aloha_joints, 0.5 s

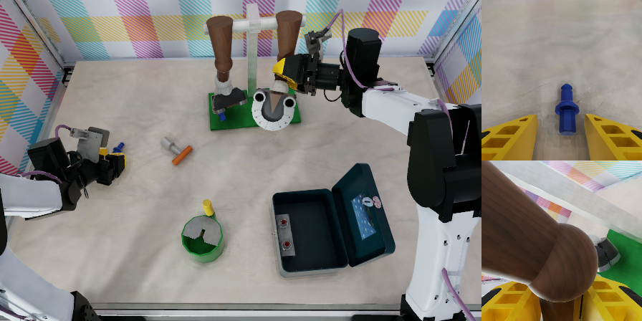R joints 9 129 92 20 -64 48, 528 -78 176, 28 95 -13, 39 -24 -89, 29. L joints 17 106 36 31 26 20, 408 349 15, 79 -23 -57, -28 -96 0, 42. Camera 1 -3 701, 49 2 -87, 0 -100 -2
[0.293, 1.844, 0.624, 0.534, 0.455, 0.342, 0.45, 0.162, 2.246, 1.604, 0.342, -1.118, 0.845, 0.31]

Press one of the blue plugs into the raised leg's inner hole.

[0.291, 1.843, 0.627, 0.533, 0.461, 0.340, 0.00, 0.162, 2.246, 1.604, 0.342, -1.118, 0.845, 0.00]
